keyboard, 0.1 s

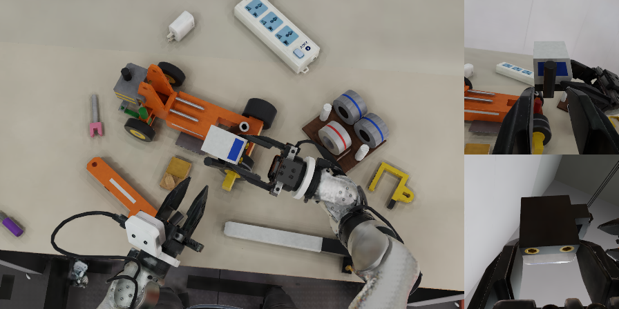R 12 777 266, -92 -23 31, -37 31 -88, 40. L -53 770 207, 48 -9 87, 84 -23 -49, 26. Camera 935, 0 95 32, 100 0 0

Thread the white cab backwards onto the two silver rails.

R> x16 L> x1
